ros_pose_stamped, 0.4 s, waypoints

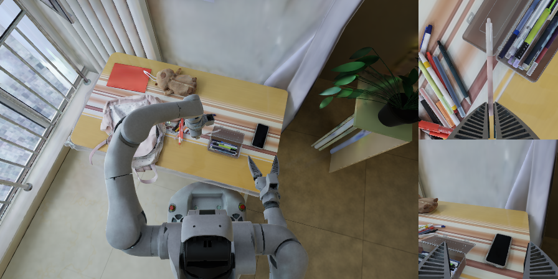R 335 -265 198, 93 -1 -38, 0 -100 1, 119. L 494 56 73, 0 0 -100, -96 -29 0, 8. Camera 52 2 1277, 33 -1 -94, -1 -100 1
right_pose: {position: {x: 0.3346, y: -0.2653, z: 0.1977}, orientation: {x: 0.830, y: 0.000, z: 0.558, w: 0.004}}
right_gripper: {position: 0.1186}
left_pose: {position: {x: 0.4936, y: 0.0561, z: 0.0727}, orientation: {x: 0.803, y: -0.596, z: 0.001, w: 0.000}}
left_gripper: {position: 0.0077}

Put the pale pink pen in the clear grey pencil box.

left_pose: {position: {x: 0.4732, y: 0.0076, z: 0.0724}, orientation: {x: 0.680, y: -0.733, z: 0.002, w: 0.000}}
left_gripper: {position: 0.0000}
